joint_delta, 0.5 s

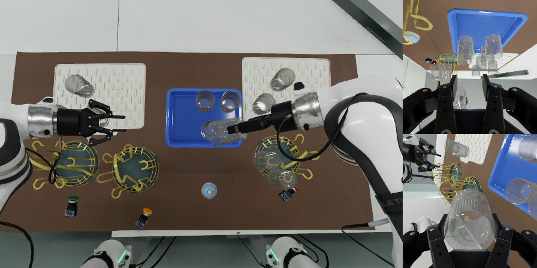R joints 19 2 -10 -108 57 103 -27, 529 -107 303, -12 81 -57, 26 -53 -81, 68. L joints -6 -1 5 -119 -60 106 -67, 553 240 250, 5 -83 -55, 100 7 0, 40. Camera 449 -1 856, 12 -2 -99, -1 -100 2

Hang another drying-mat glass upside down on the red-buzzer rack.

R491436498485326478520460 L503495498509666567448499
